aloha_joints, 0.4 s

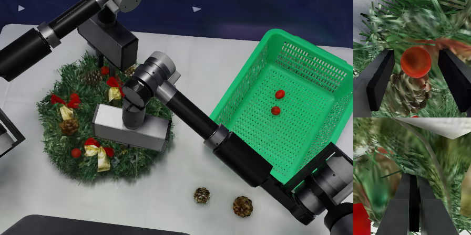R joints 144 -107 -143 -64 39 102 65, 368 103 52, -1 15 -99, -8 -99 -14, 0. L joints -134 -97 138 -64 -30 110 -10, 557 187 70, -16 13 -98, -61 -79 -1, 34. Camera 76 -42 974, 38 4 -92, 11 -99 0
[-2.332, -1.686, 2.416, -1.109, -0.517, 1.923, -0.167, 0.41, 2.514, -1.873, -2.494, -1.114, 0.688, 1.772, 1.127, 0.00]

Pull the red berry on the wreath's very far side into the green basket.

[-2.332, -1.685, 2.418, -1.101, -0.519, 1.916, -0.168, 0.41, 2.512, -1.875, -2.498, -1.107, 0.684, 1.765, 1.129, 0.00]
